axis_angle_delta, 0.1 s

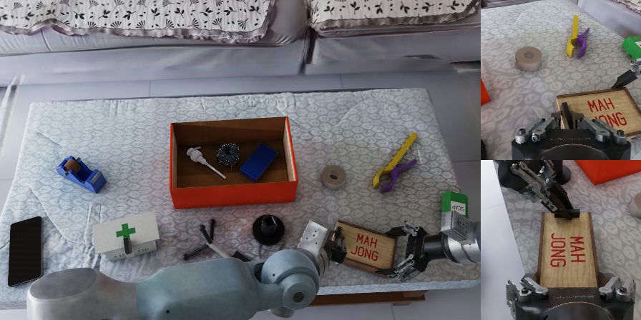R 435 -335 19, 22 53 -82, 93 -37 1, 88. L 477 -241 40, 52 -49 -70, -58 -80 13, 18. Camera 116 -3 967, 52 -2 -85, -5 -100 0

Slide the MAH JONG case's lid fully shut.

right position: -0.3 0.1 -0.2; rotation: 0.19 0.46 0.87 0.4; gripper: 4.7
left position: -0.6 -0.8 0.1; rotation: -0.60 0.33 -0.73 1.0; gripper: 0.9
